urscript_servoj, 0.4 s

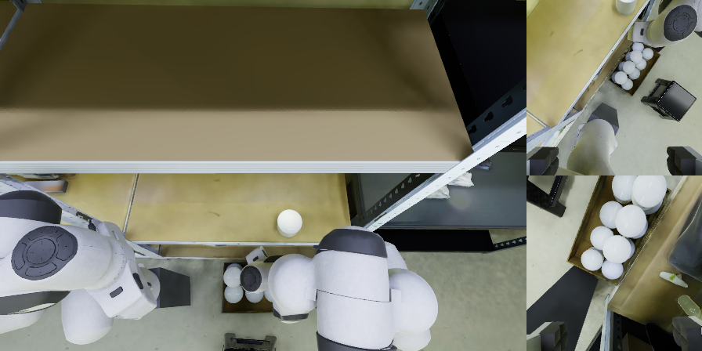R joints 24 21 -22 -161 -13 165 19, 72 -103 -4, 15 -29 -95, 86 52 -2, 77. L joints 8 -77 -3 -154 -2 79 25, 33 224 442, 2 -2 -100, -81 -59 0, 78. Camera -23 -48 1092, 41 0 -91, 2 -100 1
servoj([0.4181, 0.3615, -0.3755, -2.8146, -0.2248, 2.8737, 0.3241]) # right
rq_move(3) # right
servoj([0.1481, -1.3415, -0.0543, -2.6958, -0.0411, 1.3834, 0.4365]) # left
rq_move(0) # left

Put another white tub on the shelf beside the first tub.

servoj([0.3431, 0.6374, -0.1962, -2.6646, -0.0401, 2.9625, 0.4591]) # right
rq_move(0) # right
